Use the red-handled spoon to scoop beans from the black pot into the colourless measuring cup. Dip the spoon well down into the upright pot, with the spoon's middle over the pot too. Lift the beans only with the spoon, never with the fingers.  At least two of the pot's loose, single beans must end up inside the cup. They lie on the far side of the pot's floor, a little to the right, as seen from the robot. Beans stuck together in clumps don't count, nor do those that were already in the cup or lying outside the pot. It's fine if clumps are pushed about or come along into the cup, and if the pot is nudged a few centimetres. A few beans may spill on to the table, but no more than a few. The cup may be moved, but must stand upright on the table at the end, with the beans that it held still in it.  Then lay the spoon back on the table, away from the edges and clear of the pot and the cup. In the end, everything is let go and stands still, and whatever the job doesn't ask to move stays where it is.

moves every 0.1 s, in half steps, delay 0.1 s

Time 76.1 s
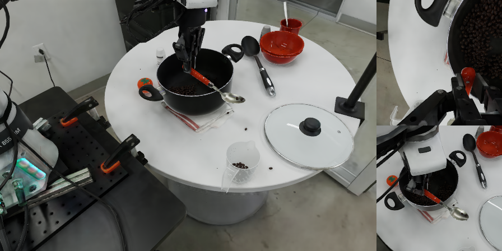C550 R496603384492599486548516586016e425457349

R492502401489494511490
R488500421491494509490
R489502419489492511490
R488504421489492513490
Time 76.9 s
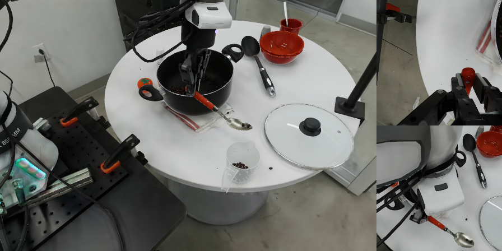C550 R497605365486597479544525586016e428457346

R494502445487490513490
R498500452487490513490
R500498456487490511490
R501498460487490511490
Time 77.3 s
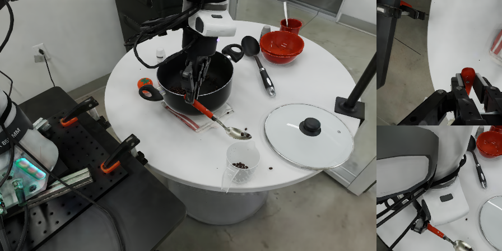C550 R496607359482595475540530586016e430458347

R501496462485490511490
R501496462485490513490
R501494462485490515490
R501494466485490513490
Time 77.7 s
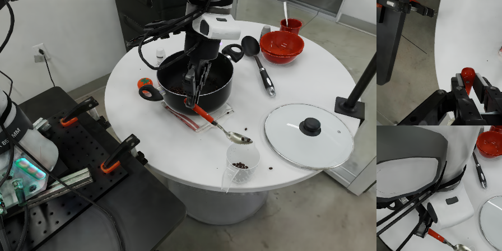C550 R496608356479593471536535586016e431459349

R500494472487492509490
R500494478491494507490
R500492480492496505490
R497490482494496505490
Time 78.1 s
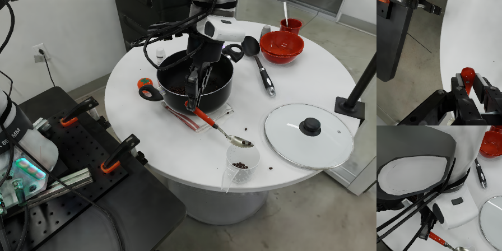C550 R497608354477592468533538586016e432460351

R497490484494496503490
R499492486496498504490
R499494490
R498496494
